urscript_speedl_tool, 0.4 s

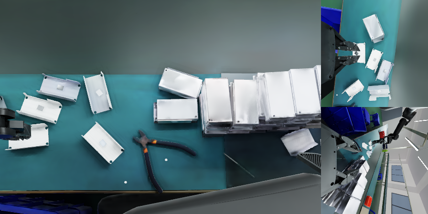R 246 644 27, -75 26 60, 63 0 78, 70. L -331 783 114, 1 100 1, 99 -1 12, 18. Camera 836, 0 97 22, 100 0 0

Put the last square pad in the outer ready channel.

speedl(in_tool([0.000, 0.000, 0.000, 0.00, 0.00, 0.00]), a=5) # right
rq_move(90) # right
speedl(in_tool([-0.003, -0.004, 0.029, 0.03, 0.00, -0.03]), a=5) # left
rq_move(249) # left
